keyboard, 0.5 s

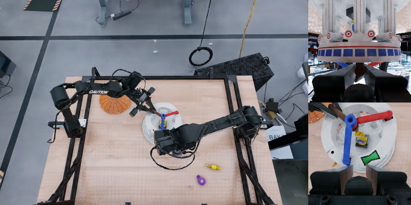R 53 864 223, -23 89 39, 97 20 13, 23. L -26 889 347, 76 36 -54, 58 -1 81, 13. Camera 1040, -2 91 41, 100 2 0

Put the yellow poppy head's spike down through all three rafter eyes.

R> d20 f10 s11 k1 q5 l2 z5 L> x13
